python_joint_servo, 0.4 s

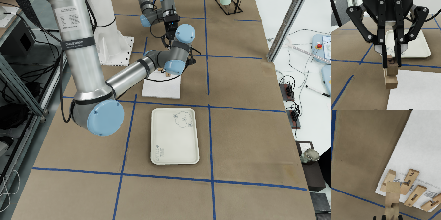R joints 45 -75 103 -50 137 144, 416 -206 173, -9 54 -84, -94 -33 -12, 20. L joints -22 -135 -72 -165 -98 -7, 404 -130 132, 21 -81 -55, -98 -20 -8, 47. Camera 409 -1138 998, -4 57 -82, 100 6 0
right.servo_j([0.785, -1.305, 1.802, -0.869, 2.395, 2.521])
right.gripper.move(0.020)
left.servo_j([-0.390, -2.353, -1.265, -2.872, -1.709, -0.120])
left.gripper.move(0.047)

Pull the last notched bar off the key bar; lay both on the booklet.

right.gripper.move(0.000)
left.servo_j([-0.333, -2.328, -1.360, -2.857, -1.533, -0.154])
left.gripper.move(0.046)
